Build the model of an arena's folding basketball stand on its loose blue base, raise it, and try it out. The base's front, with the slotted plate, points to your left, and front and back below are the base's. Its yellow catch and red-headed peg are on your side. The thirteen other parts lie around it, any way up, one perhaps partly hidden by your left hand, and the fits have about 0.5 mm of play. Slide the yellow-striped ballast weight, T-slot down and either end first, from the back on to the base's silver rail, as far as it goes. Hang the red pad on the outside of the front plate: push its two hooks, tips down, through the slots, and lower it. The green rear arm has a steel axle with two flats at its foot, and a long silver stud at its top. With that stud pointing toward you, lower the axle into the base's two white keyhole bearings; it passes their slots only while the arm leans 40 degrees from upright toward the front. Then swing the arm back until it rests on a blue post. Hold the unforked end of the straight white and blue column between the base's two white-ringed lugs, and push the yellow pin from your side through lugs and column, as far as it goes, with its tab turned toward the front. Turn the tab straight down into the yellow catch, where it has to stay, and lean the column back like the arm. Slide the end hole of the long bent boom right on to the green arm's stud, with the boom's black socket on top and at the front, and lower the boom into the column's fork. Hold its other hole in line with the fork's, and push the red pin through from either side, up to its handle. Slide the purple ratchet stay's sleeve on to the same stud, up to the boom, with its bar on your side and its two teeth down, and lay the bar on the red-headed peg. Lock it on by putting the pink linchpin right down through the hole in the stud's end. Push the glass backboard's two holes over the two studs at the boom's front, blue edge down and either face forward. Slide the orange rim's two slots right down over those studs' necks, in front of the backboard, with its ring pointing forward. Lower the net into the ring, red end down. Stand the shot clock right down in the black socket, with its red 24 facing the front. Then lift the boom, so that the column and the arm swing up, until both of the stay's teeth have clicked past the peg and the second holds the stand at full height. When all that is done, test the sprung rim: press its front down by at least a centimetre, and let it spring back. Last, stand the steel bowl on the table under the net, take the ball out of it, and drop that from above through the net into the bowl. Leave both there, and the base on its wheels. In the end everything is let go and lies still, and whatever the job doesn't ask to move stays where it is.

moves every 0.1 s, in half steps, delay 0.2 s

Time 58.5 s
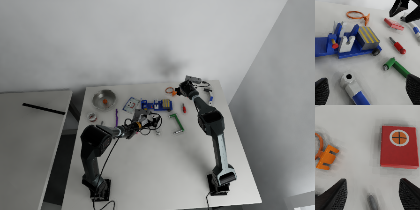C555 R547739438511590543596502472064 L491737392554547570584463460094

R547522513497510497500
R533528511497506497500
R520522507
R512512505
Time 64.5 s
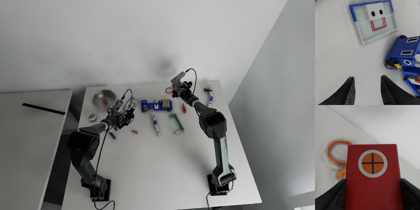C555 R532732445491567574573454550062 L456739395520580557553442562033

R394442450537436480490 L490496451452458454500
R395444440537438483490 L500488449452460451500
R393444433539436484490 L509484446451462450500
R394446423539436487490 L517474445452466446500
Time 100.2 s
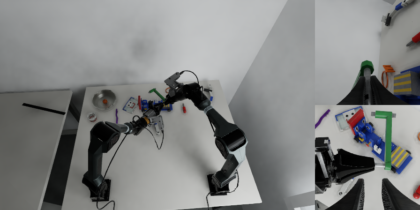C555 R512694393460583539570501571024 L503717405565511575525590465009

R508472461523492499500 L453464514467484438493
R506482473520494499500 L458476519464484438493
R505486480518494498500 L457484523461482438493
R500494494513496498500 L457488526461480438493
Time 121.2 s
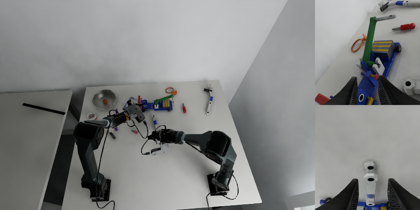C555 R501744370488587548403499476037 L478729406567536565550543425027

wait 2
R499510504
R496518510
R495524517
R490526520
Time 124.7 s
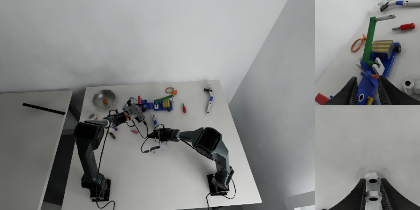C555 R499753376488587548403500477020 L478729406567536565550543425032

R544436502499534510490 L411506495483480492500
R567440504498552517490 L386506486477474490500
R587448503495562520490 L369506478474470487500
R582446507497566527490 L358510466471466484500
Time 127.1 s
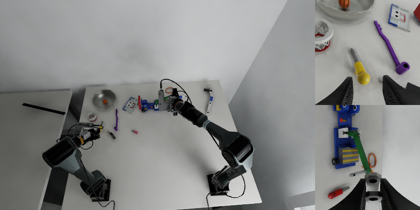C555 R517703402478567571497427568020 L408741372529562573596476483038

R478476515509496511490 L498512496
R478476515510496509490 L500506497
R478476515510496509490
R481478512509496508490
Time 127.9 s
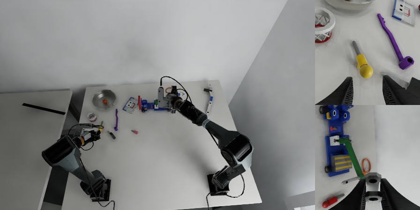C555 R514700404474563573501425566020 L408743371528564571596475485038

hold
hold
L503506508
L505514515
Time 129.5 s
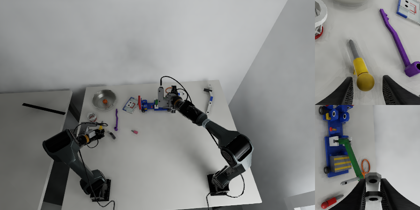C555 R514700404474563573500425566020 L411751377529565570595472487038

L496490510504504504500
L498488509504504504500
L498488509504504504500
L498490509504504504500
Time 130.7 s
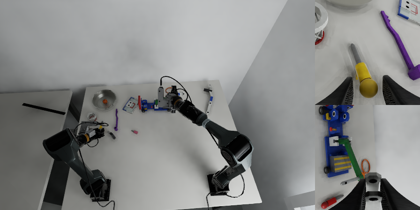C555 R514700404474563573500425566020 L411750378528564571596474486038

L500498500500500500463
L500500500500500500477
L500500500499500499482
L500500500500500500482
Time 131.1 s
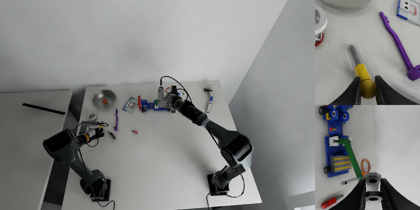C555 R514700404474563573500425566020 L411750378528564571596475485019

L500500500500500500482
hold
hold
hold
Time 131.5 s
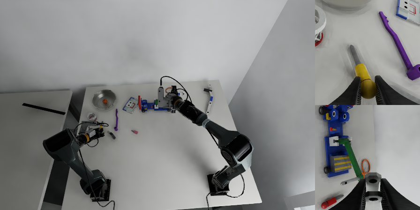C555 R514700404474563573500425566020 L411750378528564571596475485019

hold
R500500500496506507490 L499482501
R501500499494510513490 L501464501
R504500498489516525490 L514452515508502512490
R504498498485522532490 L525452526513504525490
R506496497481528542490 L543460530518508540490
R504494496477532549490 L551466527521508548490
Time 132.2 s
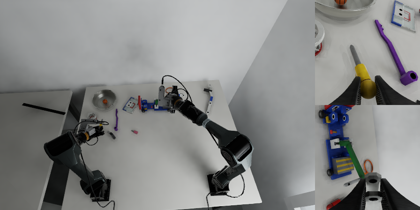C555 R515700404473564572510428568020 L413744380528563573596478482019

R503492497476536554490 L567478518518510549490
R501490496475536555490 L578486512515512546490
R498488496476536556490 L600496512510516536490
R498486496475536558490 L617502517509520529490
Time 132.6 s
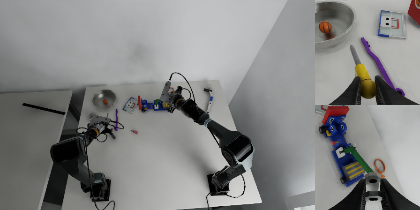C555 R515701403470566569539443572020 L423738384519560578596505473019

R497484497475536558490 L631508519508520521490
R494484497475536558490 L638516520508520515490
R492484500475536558490 L641522520509518514490
R489484503476536559490 L644520520512516516490
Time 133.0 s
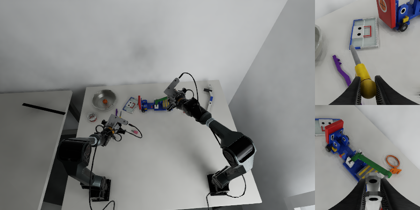C555 R515700402465567565570473566020 L447739386520559578589523460019

R485486511477538558490 L633516526518508525490
R482488514479538559490 L619512529521500530490
R480494522479538559490 L583508537524490536490
R478502531479538559490 L556502542525484538490
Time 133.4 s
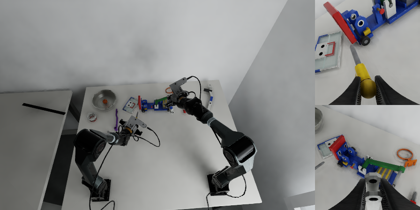C555 R514699402459565565586504550020 L469744389520557580582535455019

R474516544480538558490 L526496534518488527490
R472524552483540558490 L511490521512494516490
R469536567487542559490 L505488510509500508490
R467546575492542560490 L505486510507502504490
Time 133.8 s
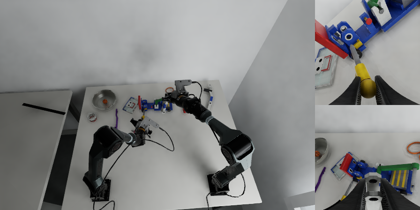C555 R510700407455559567589536528020 L475747393505552585579550465019

R464550575497538557490 L508486510509504502490
R465552571500536554490 L509486508507506501490
R470544557502528545490 L513494512508498512490
R473534545504522541490 L518502513508492521490
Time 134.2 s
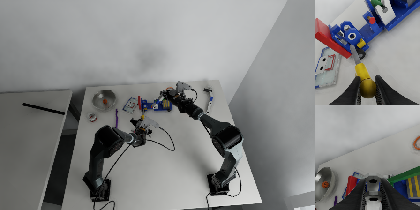C555 R507710419457550575579562504020 L475746394503551586579552466019

R479512527506512527490 L516508509504488525490
R484494512506504514490 L506514503501486525490
R486482504509500505490 L499510513499490516490
R487480502509498502490 L497504524501494511490
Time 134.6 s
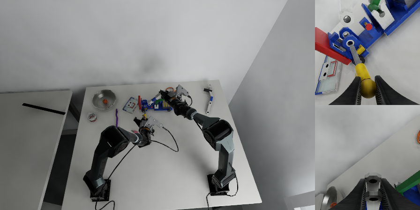C555 R504717424458545579567574494020 L478747396494548588573562471019

R489480501508498500490 L497498521
R489482501507498501490 L496496513
R488496508506502508490 L495496506
R487510518505508515490 L497498503
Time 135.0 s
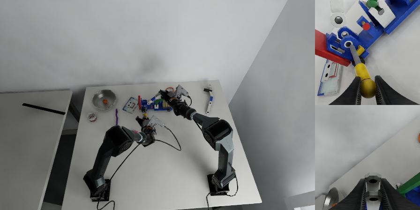C555 R504716425458543580567574495020 L479748398490547588571565473019

R485524516504506514490 L497496503
R488532513500504508490 L497496503
R492520506
R496506502
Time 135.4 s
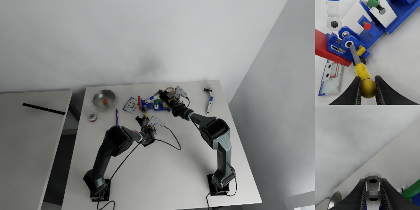C555 R502719427458540582563577495020 L478748398490547587571565473019

R497496500
R497492500
R497494500
R497494500
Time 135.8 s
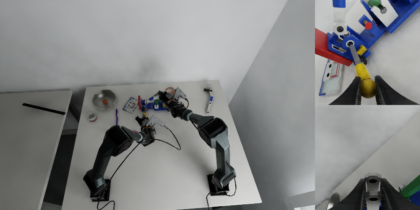C555 R501721427458540582562578494020 L478748398490547587571565473019

R497494500
R499496501
R500496500
hold
hold
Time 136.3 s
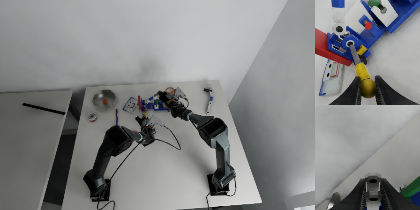C555 R501721427458539582562578494020 L478748398490547587571565473019

hold
R499500501
hold
R497502503501500501490
R497506503
R497506503
R499508501
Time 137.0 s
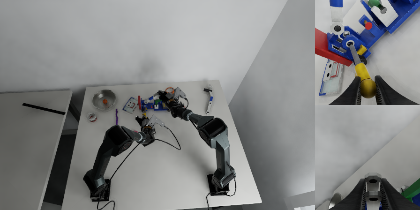C555 R501720427458538582562579495020 L478748398490547587571565473019

R499508501
R500506500
R500506500
R500504500
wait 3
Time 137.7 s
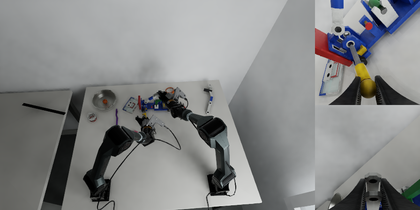C555 R501721428458538582561579495020 L478748399490547587571565473019

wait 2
R500506500
R499510501
R499510501
R500510500
R499506499
R500506500
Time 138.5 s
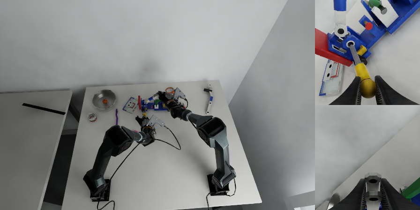C555 R500722428458538582561579495020 L478748399490547587571565473019

R500506500
R501506501
R502504504
R503504506
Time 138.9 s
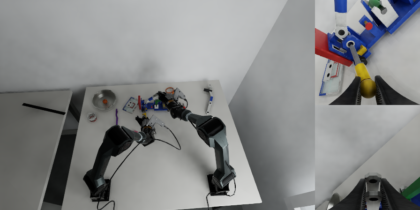C555 R500723428458538582561579495020 L478748399490547587571565473019

R502504507
R505504507
R506502508
R508500510
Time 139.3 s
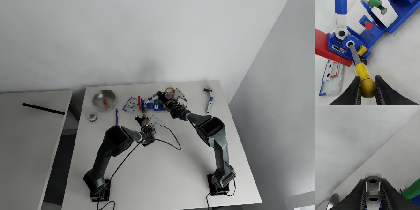C555 R500724428457538582561579496020 L478748399490547587571565473019

R507502507503502500490
R507506504
R507506498507502501490
R508508494511502499490
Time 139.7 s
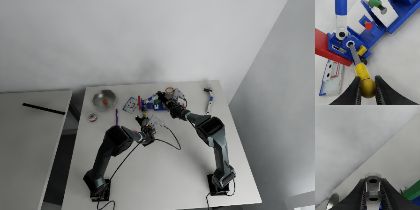C555 R499724429457537582561579496020 L478748399490547587571565473019

R509510490513502501490
R508510488514502499490
R508506491508502500490
R507504495
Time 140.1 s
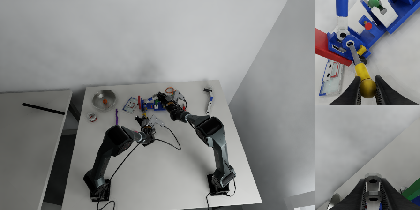C555 R500724428457533584561580500020 L478748399490547587571565473019

R507504498
R507504498
R507504498
R507504498
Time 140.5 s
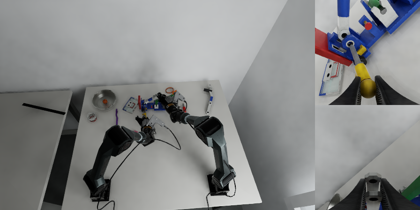C555 R500725427457530585561580502020 L478748399490547587571565473019

R506502500
hold
hold
hold
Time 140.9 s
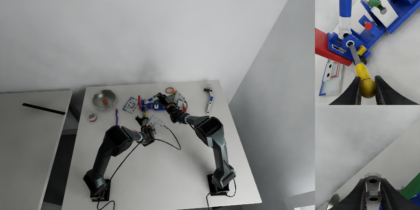C555 R500725427457530585561579502020 L478748399490547587571565473019

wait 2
R497504500 L497502503
R493510499 L497502506
R492510500 L497502506
R490514499 L498500509500502497490
R489516501500502497490 L499500510
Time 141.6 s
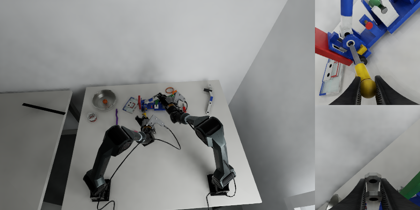C555 R500726427458530586561579502020 L477748399489548587571565473019

R489512501 L500500508
R489506501 L500500506
R490500502
R490498502
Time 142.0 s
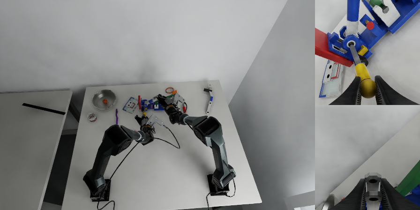C555 R500728427460532586562578500020 L477748400491548587571565472019

R490498502
R490496502
R492496500
R496498502
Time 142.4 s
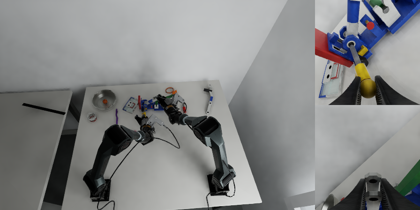C555 R499729427459532586562578501020 L477748400491548587571565472019

hold
hold
hold
hold
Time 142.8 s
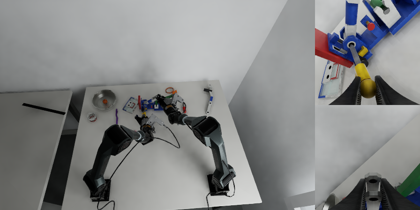C555 R499728427459531586562578501020 L477748400491548587571564472019

hold
R501498501
L501500501
L500500506
L500500508
L498502509
L499502510
L499502510
L499502513
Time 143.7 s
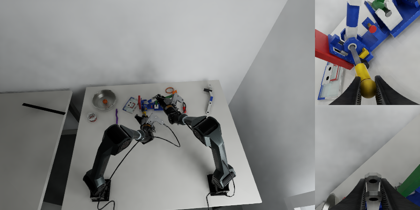C555 R499728427459531586562578501020 L478748401491548587573563472019

L499500510
L499500507
hold
hold
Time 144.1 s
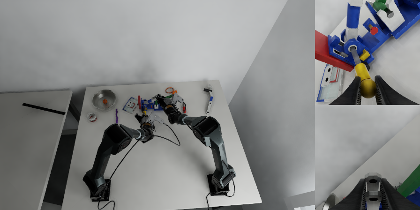C555 R499728427459531586562578501020 L478748403491548587573563472019

hold
hold
hold
hold
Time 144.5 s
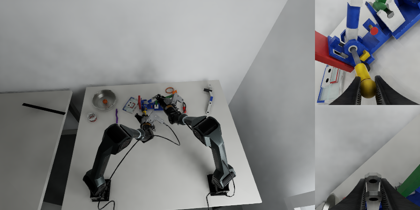C555 R499728427459531586562578501020 L477748403491548587572563472019

hold
L499500504
L499500510
L501498511500498497490
L499498516
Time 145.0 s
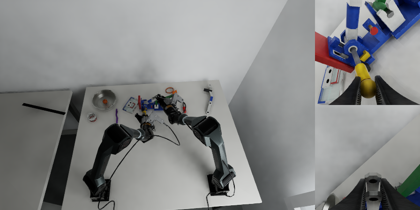C555 R499728427459531586562578501020 L477748403491548587571564472019

L500498518
L499498516
L499498516
L499498516
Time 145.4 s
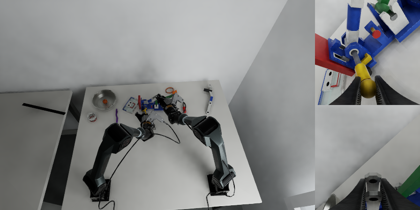C555 R499728427459531586562579501020 L477748406491548587572564473019

L501498514
L499498516
L499498516500500500490
L499498516
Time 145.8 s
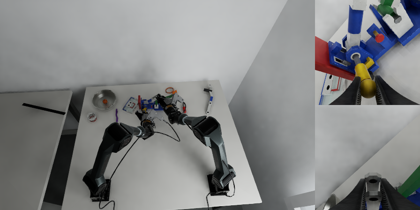C555 R499728427459531586562579501020 L477748408491548587572564473019

L499498516
L498498517
L499498516
L499498516
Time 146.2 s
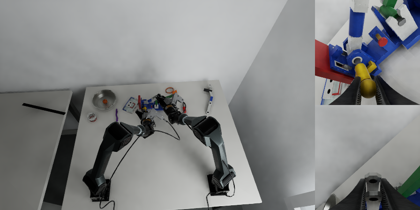C555 R499728427459531586562579501020 L477748411490547588571565473019

L498498517499502499490
L499498516
L499498510
L499500504
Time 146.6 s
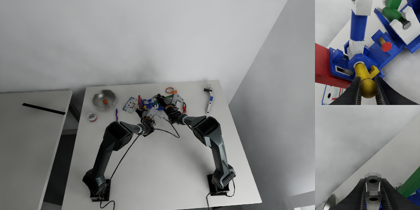C555 R499728427459531586562578502020 L477748413491547588571565473019

hold
hold
L500498503501502484490
L502498504501504469490
L500500503501504457490
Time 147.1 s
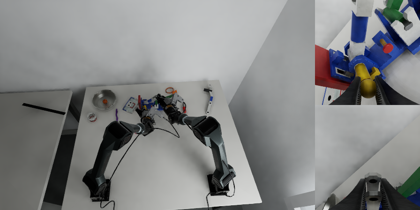C555 R499728427459531586562578502020 L477748414491547588571565472019

L500500500499502453490
R497500497 L500500500499502453490
R497500497 L500498497499500453490
R497502497 L500498497500500452490
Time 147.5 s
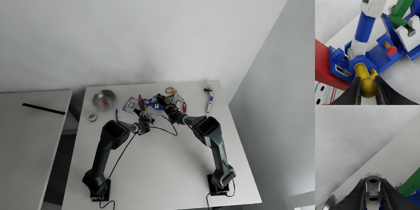C555 R499728427459531586562578501020 L478748414502547588581550471019

L500498497500500452490
R497500497 L501498496500500452490
L500498497499498453490
L500498497500498452490
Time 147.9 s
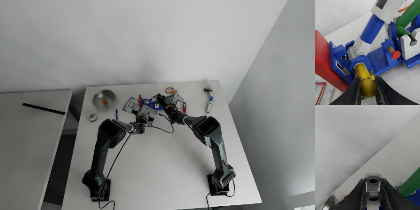C555 R499728427459531586562578501020 L478748415516544588592527470019

L500498497500498452490
L500498497500498452490
L500498497500498452490
R501506499499500507490 L500498497499498459490
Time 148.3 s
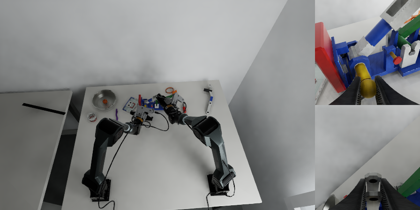C555 R499728427459531586562578501020 L479748415525540588595507470019

R506510500499500513490 L500498497501498466490
R508514500501500517490 L498498496500496470490
R507512501501500517490 L497498497500496473490
R504508501501500511490 L497498497502496480490
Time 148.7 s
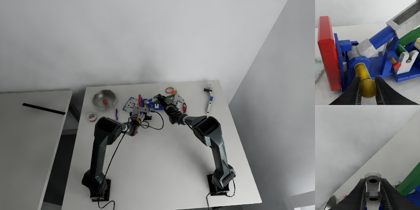C555 R500729427459530586559581500020 L479747414532535588595488470019

R501504501502500507490 L497498497501496487490
L496498499501494493490
L496498499501494496490
L496498499501494496490
